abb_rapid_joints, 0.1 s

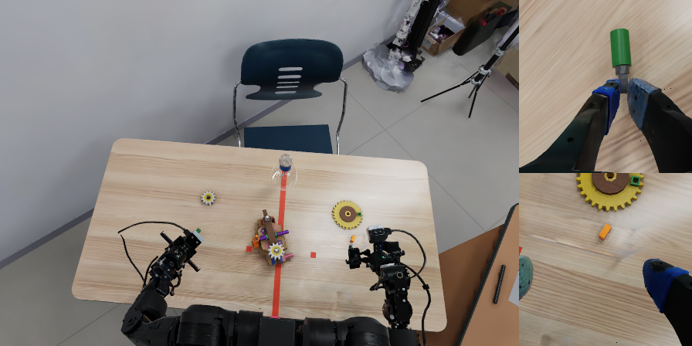R joints -13 38 8 102 38 13 -50, 297 -249 151, 62 16 -77, 24 -97 0, 77. L joints -2 -47 29 61 -11 -14 -6, 297 294 40, 69 -18 -70, -56 -74 -37, 7. Camera -28 50 1249, 44 3 -90, 9 -100 1
T_ROB_R: MoveAbsJ [-13.1,37.6,8.5,101.9,37.5,12.8,-50.0], vmax, fine, tool0;
T_ROB_R: g_MoveTo 76.7;
T_ROB_L: MoveAbsJ [-1.7,-46.9,28.7,60.7,-10.8,-14.2,-6.3], vmax, fine, tool0;
T_ROB_L: g_MoveTo 6.6;

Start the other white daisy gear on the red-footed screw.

T_ROB_R: g_MoveTo 76.5;
T_ROB_L: MoveAbsJ [-10.1,-47.4,34.8,64.6,1.6,-13.1,3.5], vmax, fine, tool0;
T_ROB_L: g_MoveTo 0.0;
